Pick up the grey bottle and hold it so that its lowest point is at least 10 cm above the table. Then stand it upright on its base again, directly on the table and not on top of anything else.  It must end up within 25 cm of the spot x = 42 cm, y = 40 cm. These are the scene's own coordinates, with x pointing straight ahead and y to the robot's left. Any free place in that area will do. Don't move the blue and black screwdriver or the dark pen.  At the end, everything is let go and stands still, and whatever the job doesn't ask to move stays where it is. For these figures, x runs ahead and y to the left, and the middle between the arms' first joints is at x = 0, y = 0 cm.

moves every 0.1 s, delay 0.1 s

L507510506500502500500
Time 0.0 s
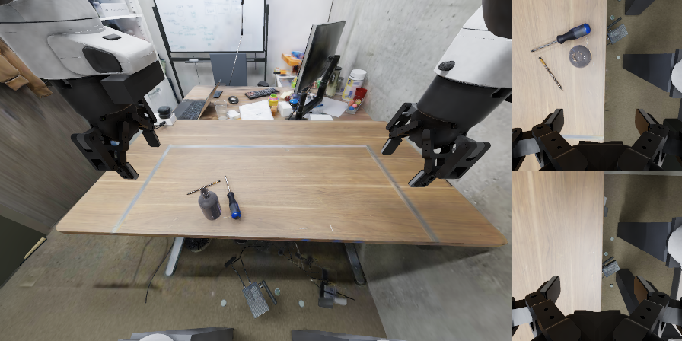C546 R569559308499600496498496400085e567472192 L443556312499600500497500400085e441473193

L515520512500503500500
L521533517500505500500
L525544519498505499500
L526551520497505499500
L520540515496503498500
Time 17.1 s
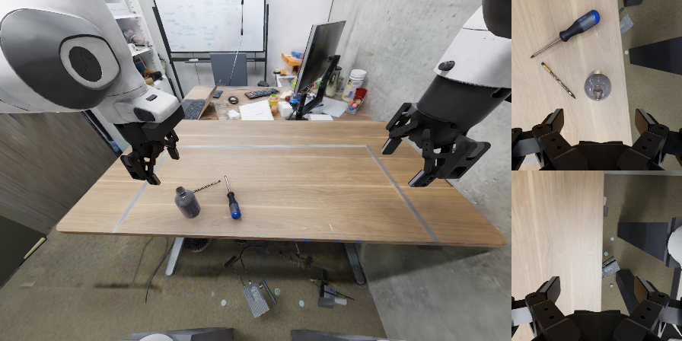C546 R569559308499600496498496400085e567472192 L440577325500600500481500402085e440465217

done
